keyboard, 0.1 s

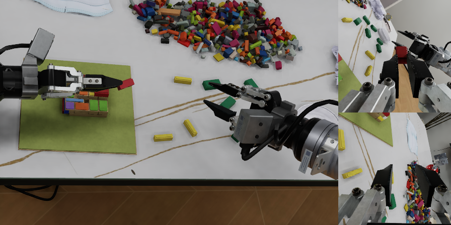R 249 758 623, -69 36 62, 5 -84 55, 31. L 85 743 605, 98 4 19, 12 -88 -46, 14. Camera 854, 18 78 59, 97 -23 0

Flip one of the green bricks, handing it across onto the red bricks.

R> d16 f5 w7 k6 e4 l1 L> a7 f2 w3 i5 e2 j2 x14
